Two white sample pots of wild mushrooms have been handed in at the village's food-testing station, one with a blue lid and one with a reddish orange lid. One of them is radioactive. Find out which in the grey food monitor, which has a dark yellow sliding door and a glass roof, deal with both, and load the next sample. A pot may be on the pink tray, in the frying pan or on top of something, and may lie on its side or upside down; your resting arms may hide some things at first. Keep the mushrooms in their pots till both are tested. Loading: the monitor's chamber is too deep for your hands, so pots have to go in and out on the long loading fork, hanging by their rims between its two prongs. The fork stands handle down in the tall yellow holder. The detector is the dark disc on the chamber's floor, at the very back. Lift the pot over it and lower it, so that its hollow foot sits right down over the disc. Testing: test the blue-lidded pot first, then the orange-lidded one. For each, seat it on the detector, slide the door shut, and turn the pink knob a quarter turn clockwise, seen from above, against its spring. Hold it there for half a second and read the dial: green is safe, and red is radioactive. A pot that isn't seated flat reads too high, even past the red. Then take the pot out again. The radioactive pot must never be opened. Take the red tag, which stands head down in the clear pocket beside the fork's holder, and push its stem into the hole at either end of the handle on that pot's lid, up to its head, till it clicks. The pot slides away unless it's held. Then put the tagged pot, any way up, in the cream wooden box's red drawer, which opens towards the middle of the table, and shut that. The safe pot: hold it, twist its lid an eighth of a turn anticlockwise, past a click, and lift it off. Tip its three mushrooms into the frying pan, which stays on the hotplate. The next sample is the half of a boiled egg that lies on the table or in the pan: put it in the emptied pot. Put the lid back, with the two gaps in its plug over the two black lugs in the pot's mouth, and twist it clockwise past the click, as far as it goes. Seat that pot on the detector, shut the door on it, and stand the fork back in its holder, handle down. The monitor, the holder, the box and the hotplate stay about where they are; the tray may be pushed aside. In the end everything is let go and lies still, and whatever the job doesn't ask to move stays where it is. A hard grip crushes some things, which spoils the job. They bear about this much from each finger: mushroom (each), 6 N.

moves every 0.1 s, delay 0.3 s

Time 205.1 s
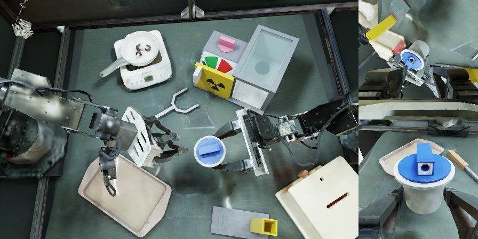C569 R508656285406529481480499598053 L493637288573568495547445431037

L480509507458470495500
L476511510452465495500
L476512510455466495500
L479511510460469496500
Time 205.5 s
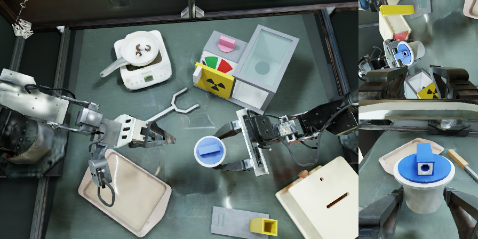C569 R508656285406529481480499598053 L486640291580560490558420485037

L479515509461469498500
L477517507460470498500
L475520509460469497500
L473523509461469497500
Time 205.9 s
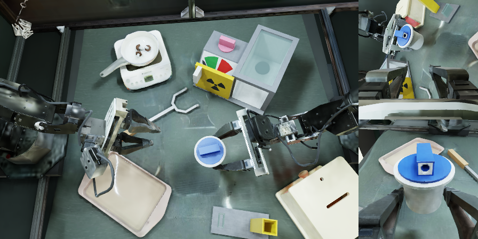C569 R508656285406529481480499598053 L477645295587550495546426550037

L471526510462468498500
L469531511464467499500
L466537515469467499500
L465539517474467499500
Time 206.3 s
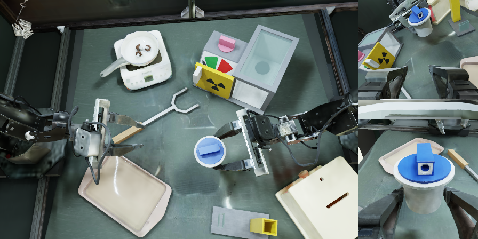C569 R508656285406529481480499598053 L468652298589545505513464592037

L465538518486471500500
L467534518495475500500
L473528517504482499500
L478522516510487499500
